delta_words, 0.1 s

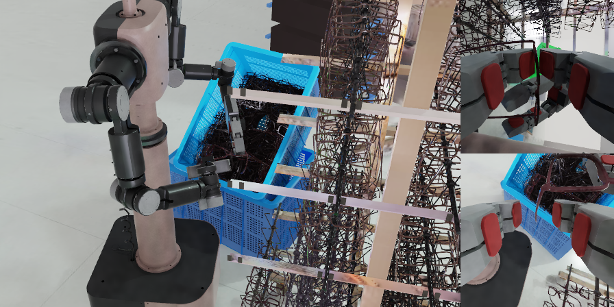R -73 1144 1573, 0 58 82, 99 -13 10, 54. L 38 1078 1576, 15 22 -96, -8 -97 -23, 10. Camera 1821, 0 56 83, 100 0 0

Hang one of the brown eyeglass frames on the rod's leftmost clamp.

R right 1 close 38 L right 0 tipaway 0 close 1
